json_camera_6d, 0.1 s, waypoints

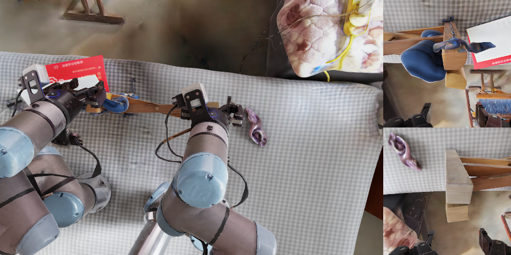R 58 -71 656, 14 -53 84, -99 -14 8, 65. L -270 -115 680, 14 -53 83, -99 -13 8, 65. Camera 995, -6 2 -100
{"right": {"position": [0.058, -0.071, 0.656], "rotation": [-0.071, 0.839, 0.539, -0.987, -0.136, 0.081], "gripper": 0.065}, "left": {"position": [-0.270, -0.115, 0.680], "rotation": [-0.065, 0.836, 0.545, -0.988, -0.130, 0.081], "gripper": 0.065}}

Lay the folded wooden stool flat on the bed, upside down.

{"right": {"position": [0.054, -0.053, 0.660], "rotation": [-0.071, 0.839, 0.540, -0.988, -0.136, 0.080], "gripper": 0.065}, "left": {"position": [-0.273, -0.092, 0.686], "rotation": [-0.067, 0.836, 0.545, -0.988, -0.130, 0.079], "gripper": 0.065}}
